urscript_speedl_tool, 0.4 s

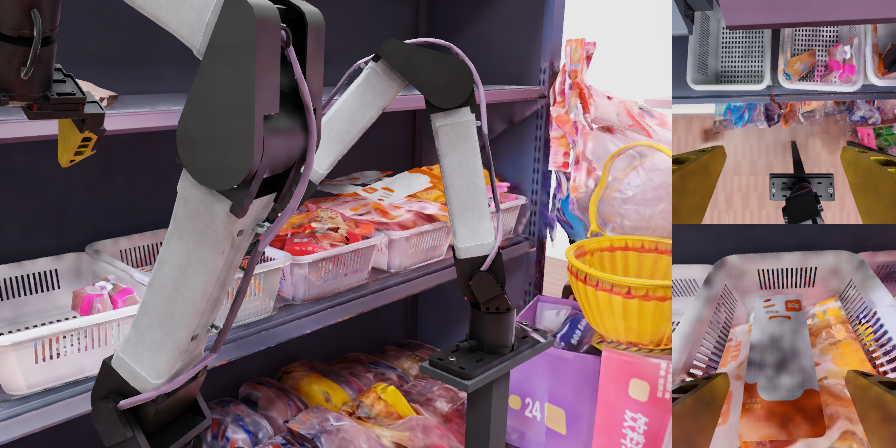R -214 308 1001, -56 53 64, 75 0 66, 93. L -311 93 627, -34 87 35, 74 2 67, 94. Camera 412, 0 25 97, 100 0 0

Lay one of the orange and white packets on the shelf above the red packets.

speedl(in_tool([0.072, 0.099, -0.114, -0.29, 0.45, 0.11]), a=5) # right
rq_move(1) # right
speedl(in_tool([0.000, 0.000, 0.000, 0.00, 0.00, 0.00]), a=5) # left
rq_move(0) # left
